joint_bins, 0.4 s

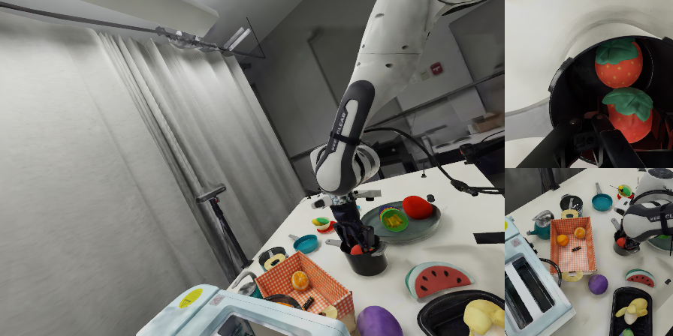R joints -17 27 5 -115 7 143 -81, 593 -115 58, 3 11 -99, -89 46 3, 40. Camera 343 449 469, 66 -75 -6, -69 -58 -44

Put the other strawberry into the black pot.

128 127 128 127 128 129 129 159
